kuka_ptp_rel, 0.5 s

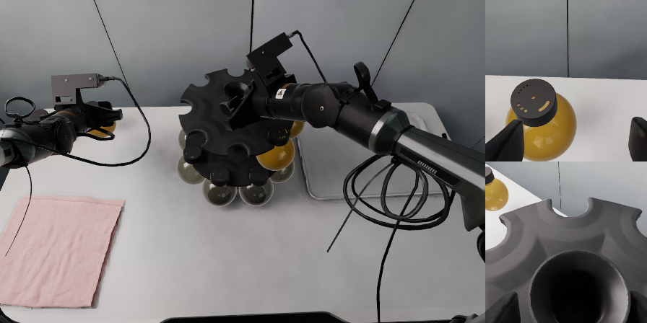R joints 33 103 -81 22 19 -27, 428 3 256, 61 55 -57, 67 -74 1, 63. L joints 4 108 -60 -2 -10 1, 506 340 150, 83 5 -56, 7 -100 0, 63. Camera 1 16 687, 55 -3 -84, -3 -100 2

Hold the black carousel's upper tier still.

R: PTP_REL {A1 -0.65, A2 0.96, A3 -0.46, A4 5.52, A5 0.12, A6 -6.15}
R: GRIP(64.0)
L: PTP_REL {A1 1.99, A2 3.17, A3 -1.76, A4 2.81, A5 -1.34, A6 -2.60}
L: GRIP(63.7)
